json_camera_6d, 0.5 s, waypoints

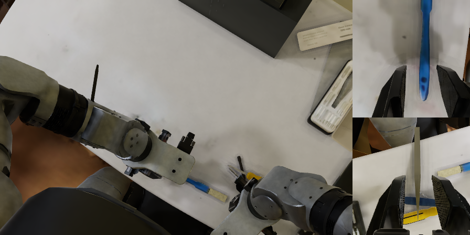R 108 163 773, -18 36 91, -71 -69 13, 26. L -19 86 824, 36 35 87, -45 88 -17, 32. Camera 845, 0 -18 -98
{"right": {"position": [0.108, 0.163, 0.773], "rotation": [-0.676, 0.629, -0.384, -0.714, -0.688, 0.130], "gripper": 0.026}, "left": {"position": [-0.019, 0.086, 0.824], "rotation": [0.820, 0.325, -0.471, -0.446, 0.879, -0.170], "gripper": 0.032}}

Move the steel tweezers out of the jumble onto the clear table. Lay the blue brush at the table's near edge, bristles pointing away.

{"right": {"position": [0.107, 0.163, 0.773], "rotation": [-0.677, 0.628, -0.383, -0.713, -0.688, 0.132], "gripper": 0.026}, "left": {"position": [-0.021, 0.090, 0.832], "rotation": [0.820, 0.330, -0.468, -0.451, 0.875, -0.173], "gripper": 0.031}}
